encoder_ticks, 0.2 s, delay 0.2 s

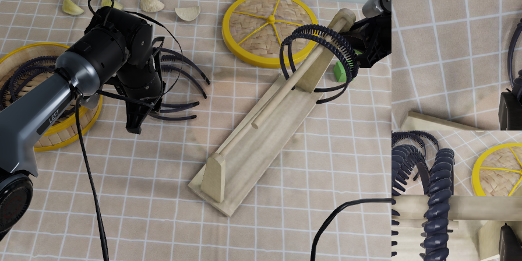R joints -4 126 -118 50 66 -77, 544 -187 194, 42 67 -62, 86 -52 2, 11. L joints -21 116 -101 -1 70 -106, 415 125 108, 14 -8 -99, 99 -9 15, 2. Camera 6 0 753, 50 6 -86, 12 -99 0
2001,3482,702,2615,2802,1173,11,1807,3362,894,2031,2842,841,2

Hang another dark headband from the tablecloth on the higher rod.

2001,3482,702,2615,2802,1173,6,1787,3281,1014,2040,2677,1022,0
